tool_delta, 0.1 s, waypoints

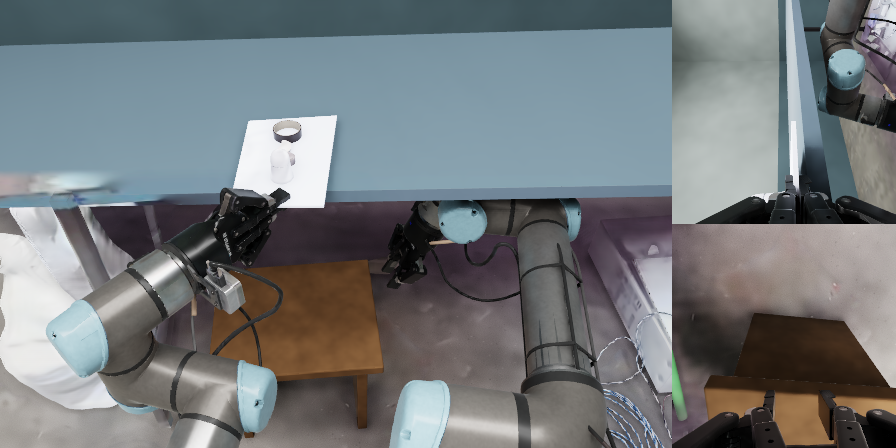R 84 888 752, -45 89 -9, 18 0 -98, 40. L -96 504 568, 67 0 74, 0 100 0, 5. Camera 1233, -2 70 72, 100 3 0

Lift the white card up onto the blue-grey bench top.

R500500501500500500499 L498503505500500500495
